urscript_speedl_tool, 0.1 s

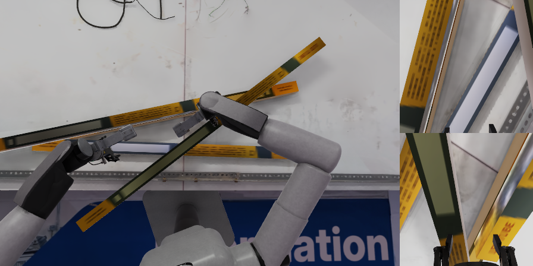R 95 966 187, 9 99 10, -50 -4 86, 64. L -280 970 52, 10 99 12, 48 6 -88, 64. Camera 1085, 6 99 12, 100 -6 0

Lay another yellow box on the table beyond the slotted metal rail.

speedl(in_tool([-0.040, -0.053, 0.005, 0.02, 0.03, -0.19]), a=5) # right
rq_move(24) # right
speedl(in_tool([0.069, 0.216, 0.003, 0.02, -0.04, -0.21]), a=5) # left
rq_move(27) # left
